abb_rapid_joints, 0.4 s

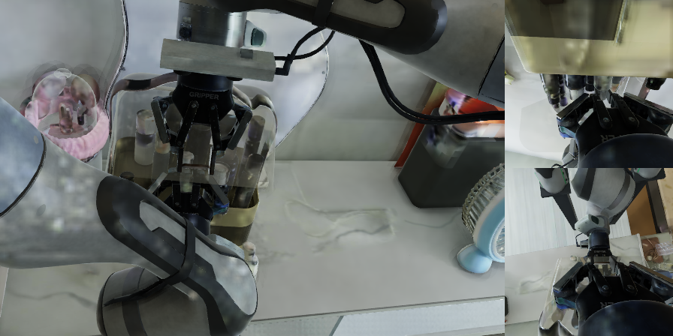R joints 136 -53 -95 -91 -35 81 53, 518 -124 266, -39 4 -92, 14 99 -1, 41. L joints -13 42 -37 -122 154 86 -152, 593 -126 198, 98 -12 18, 13 99 -6, 22. Camera -3 -3 751, 70 -28 -66, -20 -96 19
T_ROB_R: MoveAbsJ [136.5,-52.6,-95.1,-91.2,-35.2,80.5,53.3], vmax, fine, tool0;
T_ROB_R: g_MoveTo 41.0;
T_ROB_L: MoveAbsJ [-13.2,42.4,-36.6,-121.6,153.7,86.4,-151.6], vmax, fine, tool0;
T_ROB_L: g_MoveTo 21.9;

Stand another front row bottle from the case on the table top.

T_ROB_R: MoveAbsJ [136.2,-52.6,-94.8,-91.0,-35.5,81.0,52.9], vmax, fine, tool0;
T_ROB_R: g_MoveTo 0.4;
T_ROB_L: MoveAbsJ [-12.2,39.3,-38.1,-123.6,152.3,87.2,-151.2], vmax, fine, tool0;
T_ROB_L: g_MoveTo 0.0;
